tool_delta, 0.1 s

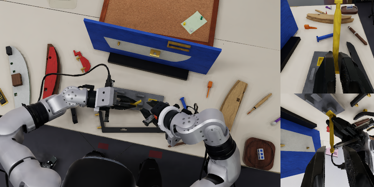R 16 775 174, -54 72 44, -73 -13 -68, 24. L -20 839 198, 96 27 -6, -8 7 -99, 6. Camera 940, 0 96 26, 100 0 0

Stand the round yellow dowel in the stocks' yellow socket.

R496498500501499500501 L500500499500500501494
